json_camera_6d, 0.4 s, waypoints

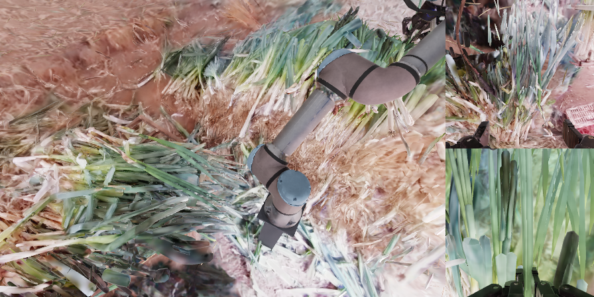R 781 -451 984, 4 45 89, 84 47 -28, 12. L -553 507 253, -44 30 85, -52 68 -51, 88. Camera 1361, 0 -60 -80
{"right": {"position": [0.781, -0.451, 0.984], "rotation": [0.541, -0.760, 0.361, 0.840, 0.466, -0.279], "gripper": 0.012}, "left": {"position": [-0.553, 0.507, 0.253], "rotation": [0.729, 0.669, 0.146, -0.523, 0.682, -0.511], "gripper": 0.088}}

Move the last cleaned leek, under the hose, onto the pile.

{"right": {"position": [0.827, -0.442, 1.059], "rotation": [0.561, -0.782, 0.271, 0.822, 0.566, -0.069], "gripper": 0.000}, "left": {"position": [-0.553, 0.507, 0.253], "rotation": [0.729, 0.669, 0.146, -0.523, 0.682, -0.511], "gripper": 0.088}}
